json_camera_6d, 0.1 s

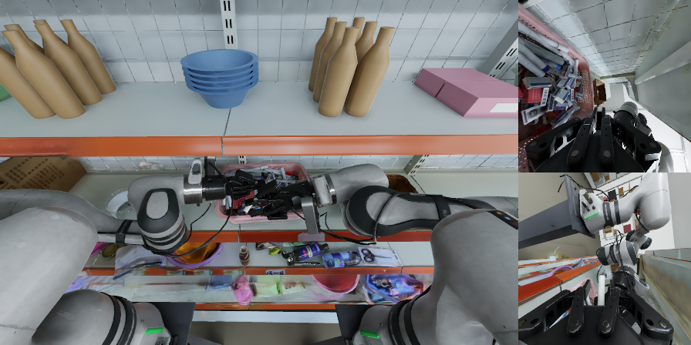R -22 101 536, -96 26 13, -29 -77 -57, 45. L 5 38 596, 96 -4 29, 20 -61 -77, 14. Camera 622, -1 -70 -71
{"right": {"position": [-0.022, 0.101, 0.536], "rotation": [0.051, 0.583, -0.811, -0.290, -0.768, -0.570], "gripper": 0.045}, "left": {"position": [0.005, 0.038, 0.596], "rotation": [-0.207, -0.794, 0.571, 0.204, -0.606, -0.769], "gripper": 0.014}}

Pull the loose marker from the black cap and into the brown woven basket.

{"right": {"position": [-0.028, 0.097, 0.541], "rotation": [0.028, 0.580, -0.814, -0.286, -0.776, -0.563], "gripper": 0.046}, "left": {"position": [0.005, 0.038, 0.597], "rotation": [-0.207, -0.794, 0.571, 0.205, -0.606, -0.769], "gripper": 0.000}}
